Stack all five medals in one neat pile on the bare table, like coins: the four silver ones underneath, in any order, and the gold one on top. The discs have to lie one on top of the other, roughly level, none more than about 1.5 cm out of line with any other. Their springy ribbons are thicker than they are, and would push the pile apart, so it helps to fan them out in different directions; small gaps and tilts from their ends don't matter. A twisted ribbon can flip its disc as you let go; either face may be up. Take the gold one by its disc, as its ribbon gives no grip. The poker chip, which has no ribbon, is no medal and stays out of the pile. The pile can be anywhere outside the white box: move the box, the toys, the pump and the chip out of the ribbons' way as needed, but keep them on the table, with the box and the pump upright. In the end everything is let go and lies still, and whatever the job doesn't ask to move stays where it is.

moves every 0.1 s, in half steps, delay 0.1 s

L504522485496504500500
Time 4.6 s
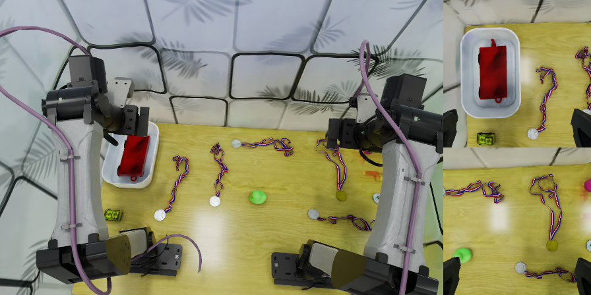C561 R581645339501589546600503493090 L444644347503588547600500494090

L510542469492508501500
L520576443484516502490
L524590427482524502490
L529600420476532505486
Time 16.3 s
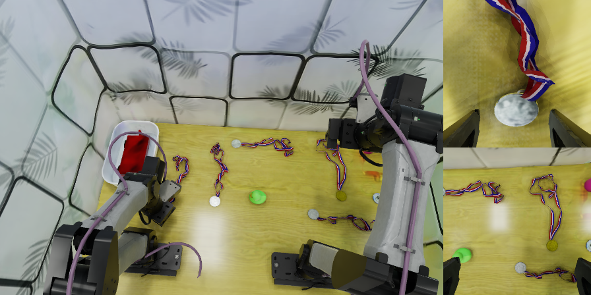C561 R581645339501589546600503493090 L454717309500600500584500446054

L500516498
L500520496
L499522494
L499520490
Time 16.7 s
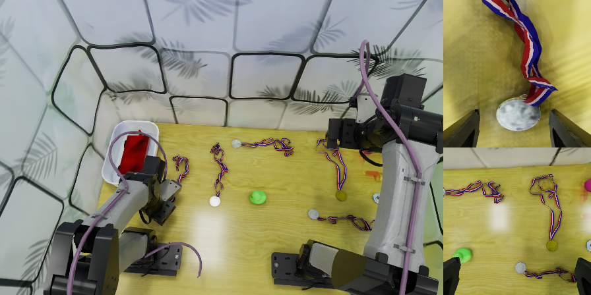C561 R581645339501589546600503493090 L455718310500600501584501446054

L499518490
L499514490
L499514488
L499514488
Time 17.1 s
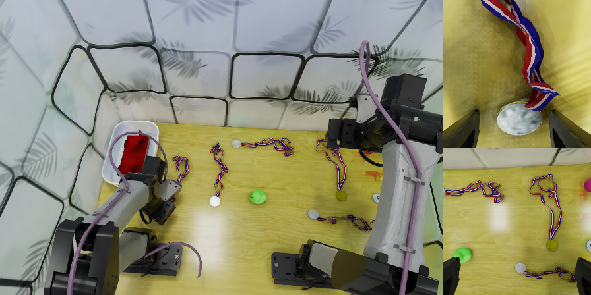C561 R581645339501589546600503493090 L455718310500600502584501446054

L499514488
L499510490
L499510490
L499510490
L499510490
L499510490
L499510490
L499510490
L499510490
L499510490
L499510490
L499504490
L499498490
L499494490
L499490490
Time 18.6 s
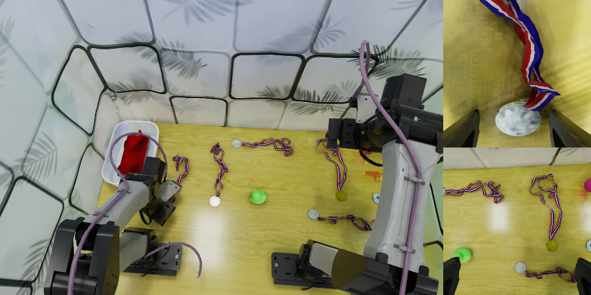C561 R581645339501589546600503493090 L455719309500600501584500446054

L499490492
L500492496
L500494498
L500494500
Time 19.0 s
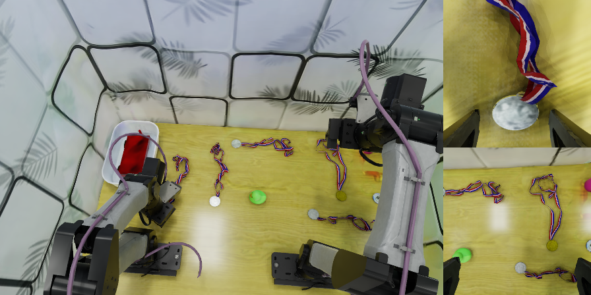C561 R581645339501589546600503493090 L454718308500600500584500446054

L500494502
L500494502
L500494504
L500494504
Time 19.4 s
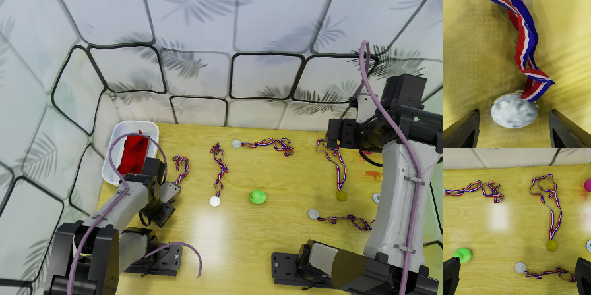C561 R581645339501589546600503493090 L454718308500600499584500446054

L500496504
hold
hold
hold
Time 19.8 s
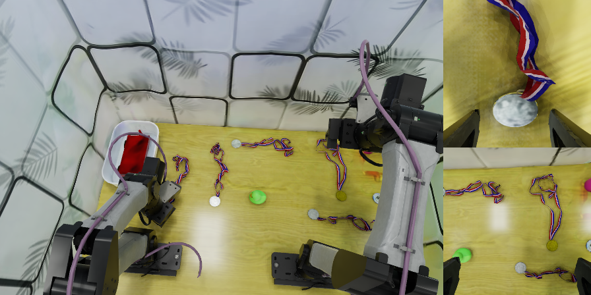C561 R581645339501589546600503493090 L454718308500600500584500446054

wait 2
L500504500
L500506500
L500510500
L500512500
L500518500
L500520498
L500520496
L499518492
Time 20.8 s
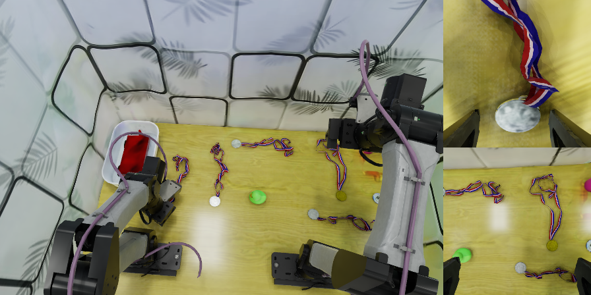C561 R581645339501589546600503493090 L455719310500600501584500446054

L499514490
L499514488
L499514488
L499514488
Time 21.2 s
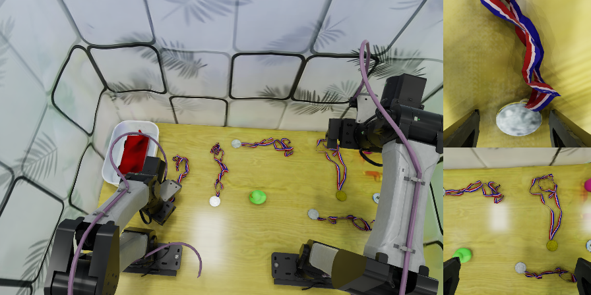C561 R581645339501589546600503493090 L455719310500600501584501446054

L499512488
L498512486
L498512486
L498512486
L498512486
L498512486
L498512486
L498506486
L498500484
L498496486
L499492488
L499492490
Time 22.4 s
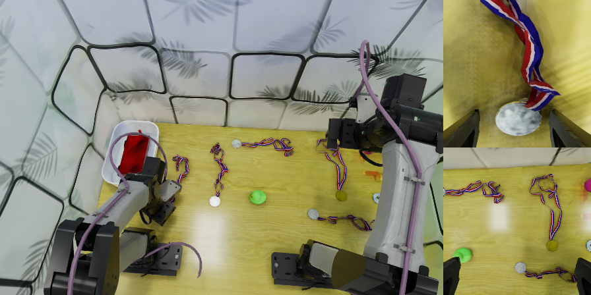C561 R581645339501589546600503493090 L455719309500600501584501446054

L499494492
L500496496
L500496498
L500496498
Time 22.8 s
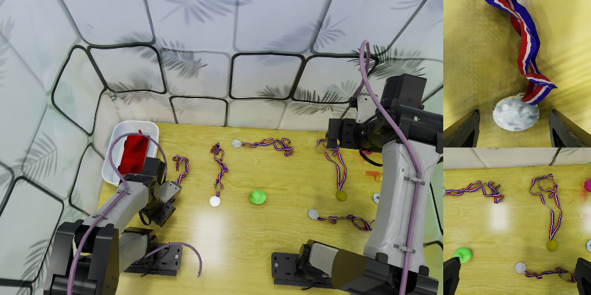C561 R581645339501589546600503493090 L454718308500600500584500446054

L500496500
L500496500
hold
L500498504
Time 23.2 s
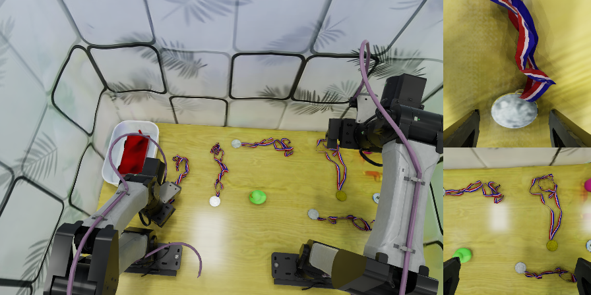C561 R581645339501589546600503493090 L454718308500600499584500446054

L500498504
L500498504
L500498504
hold
hold
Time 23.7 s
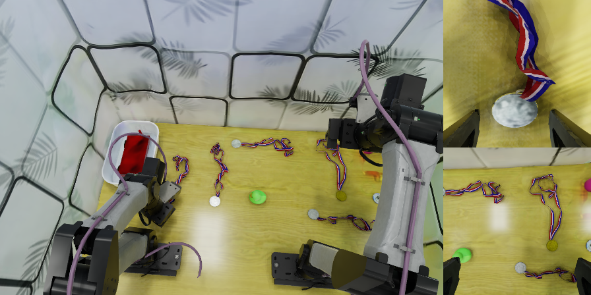C561 R581645339501589546600503493090 L454718308500600500584500446054

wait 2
L500502498
L500504496
L500506496
L500506496
L500508496
L500508496
L500508496
L500508496
L500508496
L499508494
L499506494
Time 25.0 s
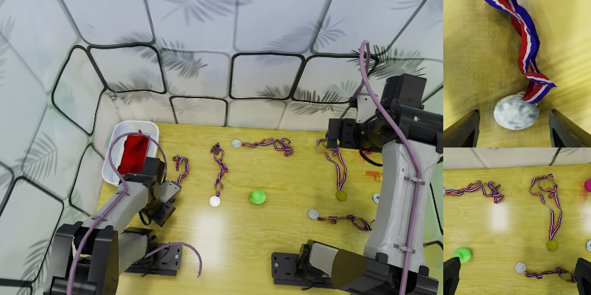C561 R581645339501589546600503493090 L454718309500600501584500446054

L499504494
hold
hold
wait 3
L500502500500500500485
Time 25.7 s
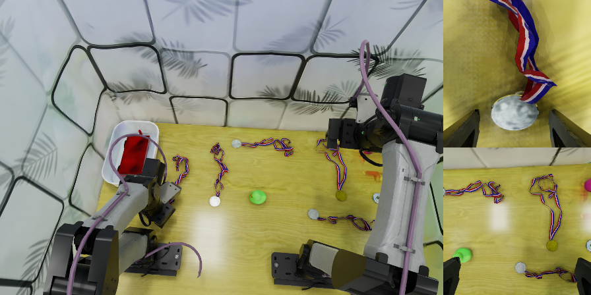C561 R581645339501589546600503493090 L454719308500600500584500446054

L500506500500500500485
L500504500500500500482
L500504500500500500490
L502502498500500498494
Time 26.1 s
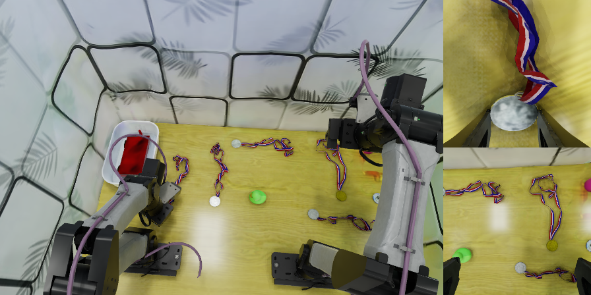C561 R581645339501589546600503493090 L454719308500600500584501446035

L502502498500500498494
L506486499500498498494
L512470503500496498504
L542446517500478498500
L571424538500460498500
L596426565500430498500
